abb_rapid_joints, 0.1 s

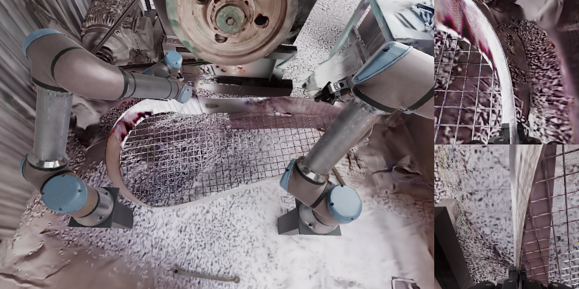R joints 54 -63 108 -121 -62 238, 567 -538 518, 11 51 -85, -99 14 -5, 5. L joints 54 -50 97 -128 -71 42, 614 274 440, 7 35 -93, 98 16 14, 9. Camera -168 -29 1447, 44 -1 -90, 3 -100 2
T_ROB_R: MoveAbsJ [54.3,-63.0,108.0,-121.1,-61.6,238.4], vmax, fine, tool0;
T_ROB_R: g_MoveTo 4.9;
T_ROB_L: MoveAbsJ [53.5,-50.2,97.0,-127.8,-70.5,42.2], vmax, fine, tool0;
T_ROB_L: g_MoveTo 9.4;

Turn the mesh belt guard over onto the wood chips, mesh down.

T_ROB_R: MoveAbsJ [54.5,-62.7,108.0,-121.5,-61.7,238.8], vmax, fine, tool0;
T_ROB_R: g_MoveTo 0.2;
T_ROB_L: MoveAbsJ [53.9,-49.5,96.4,-127.4,-70.4,42.5], vmax, fine, tool0;
T_ROB_L: g_MoveTo 0.0;
